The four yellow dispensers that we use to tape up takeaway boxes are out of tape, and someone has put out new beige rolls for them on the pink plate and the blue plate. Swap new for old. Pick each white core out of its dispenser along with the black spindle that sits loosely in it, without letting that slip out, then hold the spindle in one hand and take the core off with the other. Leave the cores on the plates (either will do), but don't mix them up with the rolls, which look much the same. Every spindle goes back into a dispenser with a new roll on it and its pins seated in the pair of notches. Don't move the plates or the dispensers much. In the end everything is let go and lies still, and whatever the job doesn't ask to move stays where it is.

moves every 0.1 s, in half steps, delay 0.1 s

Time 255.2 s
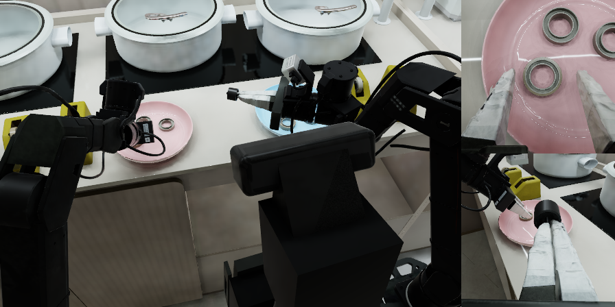C550 R503620390403500526526501597004 L444655396490572569599500515056

hold
L498496501
L498496501
hold
hold
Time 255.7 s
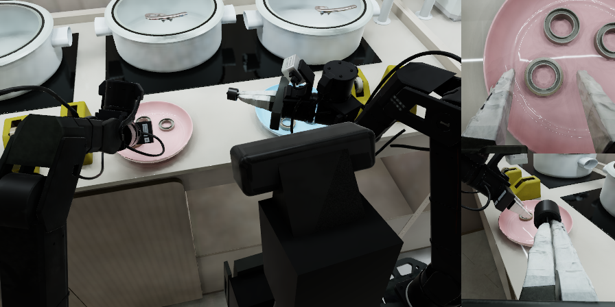C550 R503620390403500526526501597004 L444655396490571569599500515056

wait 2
L500510500
L500518500
L498520499
L498518499
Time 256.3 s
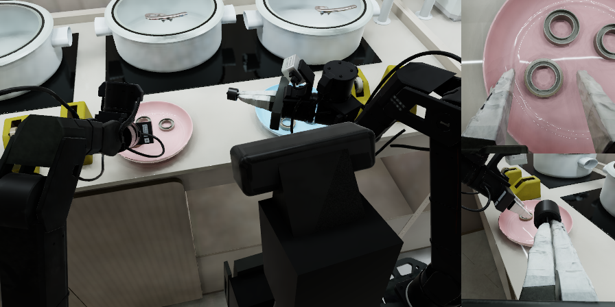C550 R503620390403500526526501597004 L444655396490570570599500515056

L498520499
L501520498
L501520498
L500520500
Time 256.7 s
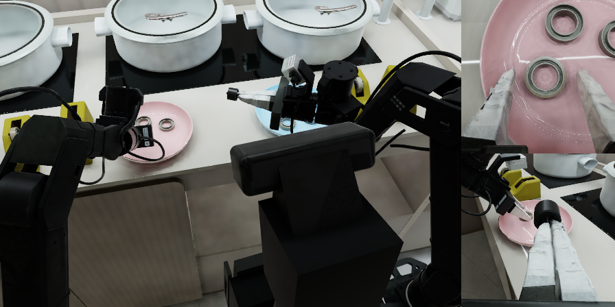C550 R503620390403500526526501597004 L443658396490570570599500515056

L500518500
L501514498
L501508498
L500504500
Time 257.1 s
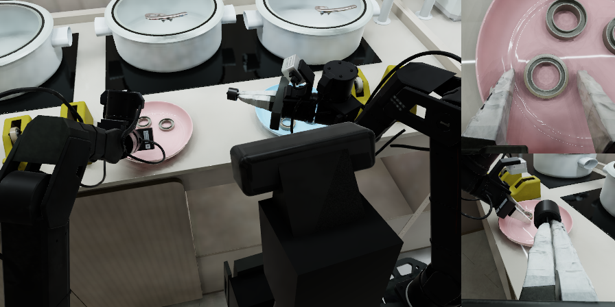C550 R503620390403500526526501597004 L443660396490570570599500515056

L500504500
L500504500
L501506498
L500506500
L500504500
hold
L501504498
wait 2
L501504498
L503504497
L503504497
L501504498
L499504496498500501460
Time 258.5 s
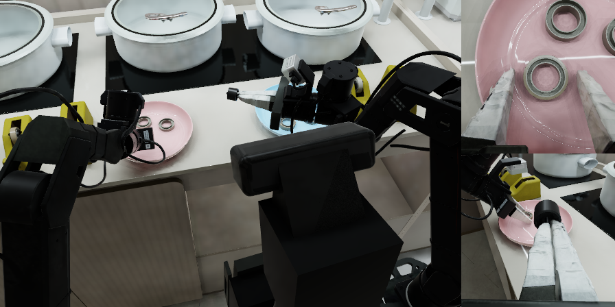C550 R503620390403500526526501597004 L443660396490570571599499515056

L499504498498500501460
L501502498500500500460
L501500498500500500461
L501500498500500500461
